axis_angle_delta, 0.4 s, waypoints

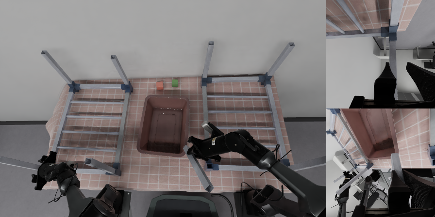R 163 -45 184, -1 59 -80, -42 -73 -54, 20. L 111 583 171, 16 85 -51, -98 18 0, 49. Camera 5 -2 941, 42 9 -90, 0 -100 -9

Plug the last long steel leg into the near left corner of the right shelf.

right position: -1.5 -3.2 0.4; rotation: -0.12 0.63 -0.77 28.1; gripper: 0.0
left position: 0.0 0.0 0.0; gripper: 5.0
